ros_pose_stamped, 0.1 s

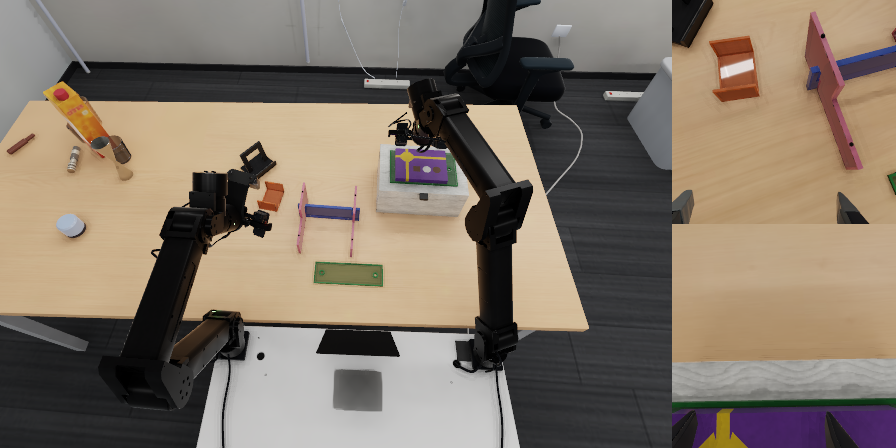R 525 -157 164, 52 -4 -85, -7 -100 1, 59. L 262 260 190, 62 -21 -76, -33 -94 0, 66. Camera -189 31 905, 51 3 -86, 4 -100 -2
right_pose: {position: {x: 0.5255, y: -0.1566, z: 0.1645}, orientation: {x: 0.962, y: -0.031, z: 0.270, w: 0.012}}
right_gripper: {position: 0.0592}
left_pose: {position: {x: 0.2622, y: 0.2599, z: 0.1905}, orientation: {x: 0.924, y: -0.158, z: 0.344, w: 0.056}}
left_gripper: {position: 0.0661}

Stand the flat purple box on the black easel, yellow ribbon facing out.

right_pose: {position: {x: 0.5349, y: -0.1599, z: 0.1631}, orientation: {x: 0.961, y: -0.027, z: 0.275, w: 0.006}}
right_gripper: {position: 0.0604}
left_pose: {position: {x: 0.2623, y: 0.2597, z: 0.1907}, orientation: {x: 0.924, y: -0.158, z: 0.344, w: 0.057}}
left_gripper: {position: 0.0670}
